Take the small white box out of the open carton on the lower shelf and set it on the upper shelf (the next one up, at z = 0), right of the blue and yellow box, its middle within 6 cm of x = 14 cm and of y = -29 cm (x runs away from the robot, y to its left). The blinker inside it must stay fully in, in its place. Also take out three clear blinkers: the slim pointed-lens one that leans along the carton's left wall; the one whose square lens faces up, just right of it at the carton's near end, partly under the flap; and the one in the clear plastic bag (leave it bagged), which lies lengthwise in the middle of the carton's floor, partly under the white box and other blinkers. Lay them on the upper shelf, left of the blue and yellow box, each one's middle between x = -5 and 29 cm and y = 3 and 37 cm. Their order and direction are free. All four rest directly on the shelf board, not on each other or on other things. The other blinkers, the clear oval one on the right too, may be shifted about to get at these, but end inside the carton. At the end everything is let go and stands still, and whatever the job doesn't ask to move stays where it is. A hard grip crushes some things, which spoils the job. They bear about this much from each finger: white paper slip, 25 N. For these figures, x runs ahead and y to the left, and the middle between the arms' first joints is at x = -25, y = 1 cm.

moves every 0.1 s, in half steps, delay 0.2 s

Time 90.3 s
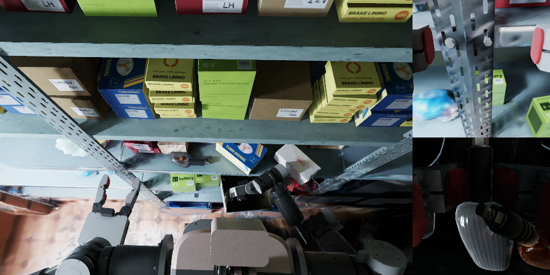C567 R536848319494599515598503520018e587762265 L412760312509529595599505489106e349705220

R500500500500500500505
hold
R500500500500500500505
hold
hold
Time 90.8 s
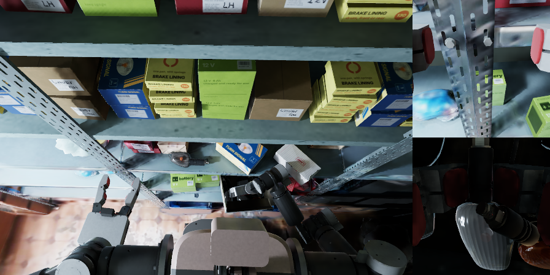C567 R536848319494599515598503520017e587762265 L412760312509529595599505489106e349705220

hold
hold
R500500500500500500505
hold
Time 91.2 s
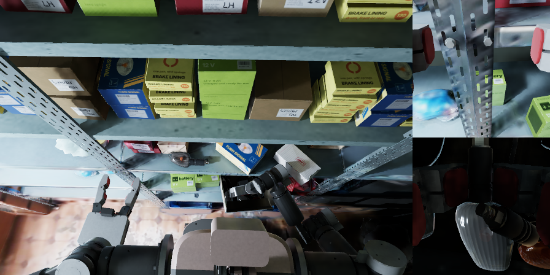C567 R536848319494599515598503520018e587762265 L412760312509529595599505489106e349705220

R500500500500500500505
hold
R500500500500500500506
hold
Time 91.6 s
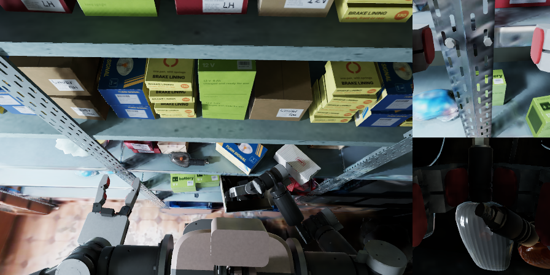C567 R536848319494599515598503520016e587762265 L412760312509529595599505489106e349705220

hold
hold
hold
hold
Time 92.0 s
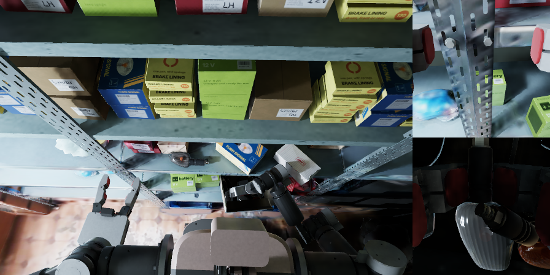C567 R536848319494599515598503520018e587762264 L412760312509529595599505489106e349705220

R499496506503500500500
R500492510504500502500
R500490513504500502500
R498488517506500501500
R497486518507500499500
R497486518507500499500
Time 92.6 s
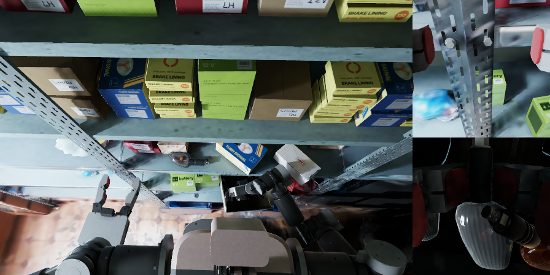C567 R535846320492598518598504520018e587762264 L412760312509529595599505489106e349705220

R498484517507500499500
R498482517507500499500
R497480512510500500500
R499478511510500500500
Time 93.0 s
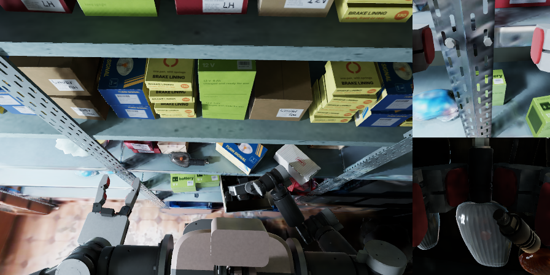C567 R535843325493597524598502520018e587762264 L412760312509529595599505489106e349705220

R498480510509498498500
R496478511510498500500
R498488504
hold
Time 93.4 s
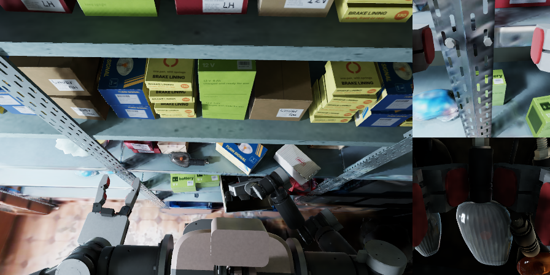C567 R534837328493595532598500522018e587763263 L412760312509529595599505489106e349705220

hold
hold
hold
hold
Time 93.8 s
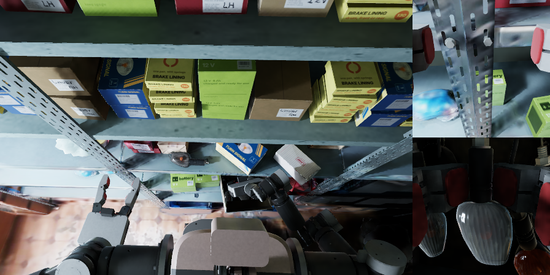C567 R533837328492594532598500522018e587763263 L412760312509529595599505489106e349705220

R502482499502500499500
R503466497506502498500
R502460496506502498500
R501456494
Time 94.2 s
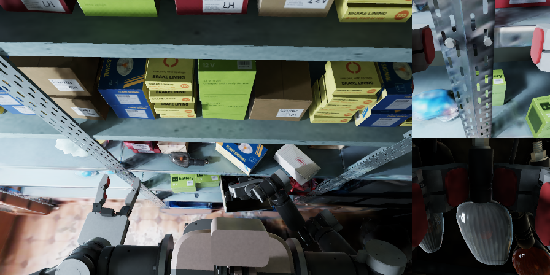C567 R535834327494594534598499520018e587763263 L412760312509529595599505489106e349705220

R501454492506498501500
R501454489
R501456489503492500500
R499456486501488502500
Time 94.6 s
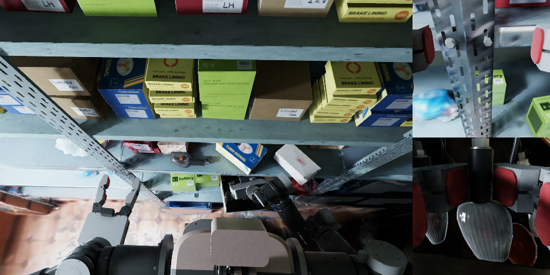C567 R536825324495593536598497521018e586762264 L412760312509529595599505489106e349705220

R496452483503484503500
R494450479503480503500
R491444476501476504500
R487434472501474504500
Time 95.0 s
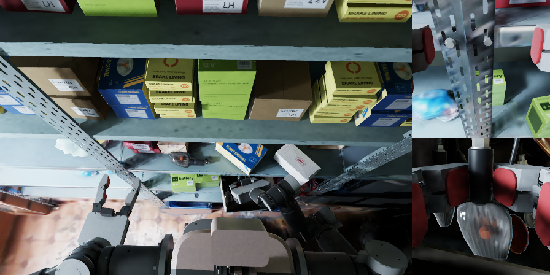C567 R534814320488592536594499533018e586760267 L412760312509529595599505489106e349705220

R483430470501470507500
R479428468502468509500
R477428468503468510500
R472430468503466513500
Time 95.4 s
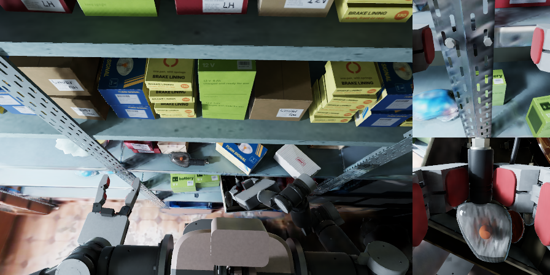C567 R531800313476592532585503553018e586756272 L412760312509529595599505489106e349705220

R471434470503466513500
R469434471503468513500
R466434474504470515500
R463432473505468516500
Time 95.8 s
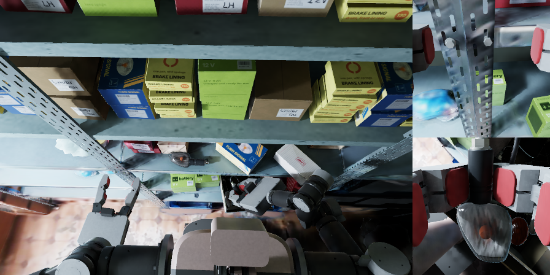C567 R525785306460588526568510573018e585751277 L412760312509529595599505489106e349705220

R461432480508470517500
R459432484509472518500
R457428491513474520500
R456426499516476520500
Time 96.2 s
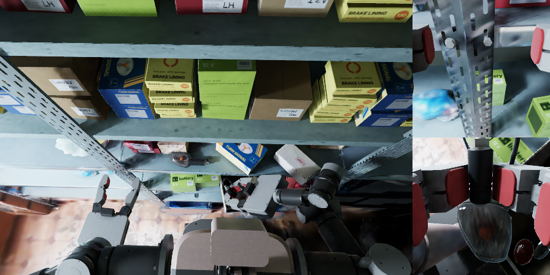C567 R517771301444581519548512587018e584747281 L412760312509529595599505489106e349705220

R460428514519484518500
R463430527524490517500
R469432541527496514500
R476438550530502512500
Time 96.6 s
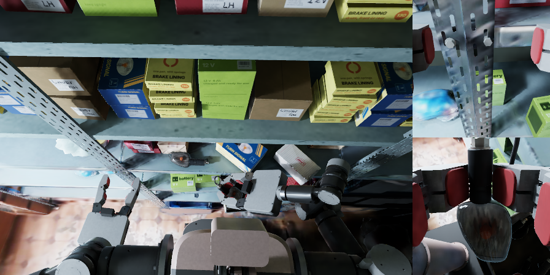C567 R507755304431569522534505594018e583744283 L412760312509529595599505489106e349705220

R484450554529506507500
R490458552527510504500
R495466548522512502500
R497474544520512502500e488504492
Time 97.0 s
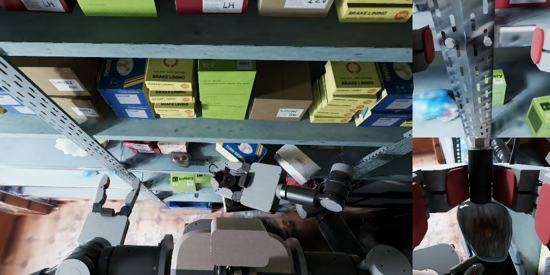C567 R503743315428558538538487592018e583743283 L412760312509529595599505489106e349705220

R497480538517510499500e486506488
R495484529514508499500
R490496526512508496500
R486508524509506492500
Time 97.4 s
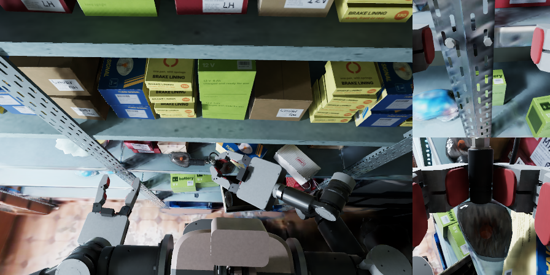C567 R503739324432552551546476585018e582743283 L412760312509529595599505489106e349705220

R481514521508504491500
R481520518505504491500e476504483
R484520518504504492500e475508479
R487520516502502493500
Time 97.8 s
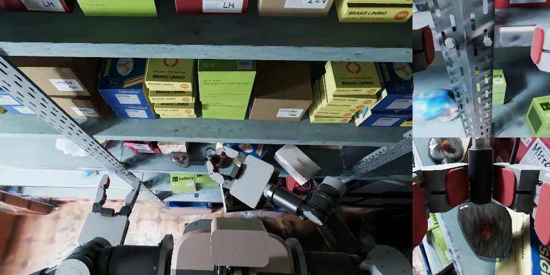C567 R500741329437552558548467581018e581744282 L412760312509529595599505489106e349705220

R487518516501502494500
R488518514502502496500
R491516515
R494516515e493512485
